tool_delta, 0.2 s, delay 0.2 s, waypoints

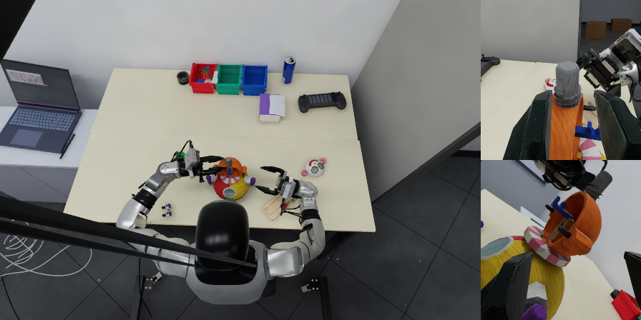R 52 880 395, -96 -20 20, 28 -63 72, 64. L -80 815 417, 99 2 17, 17 2 -99, 30. Camera 1058, -2 88 47, 100 2 0

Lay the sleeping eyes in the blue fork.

R499501500500500500501 L503498483501501499499
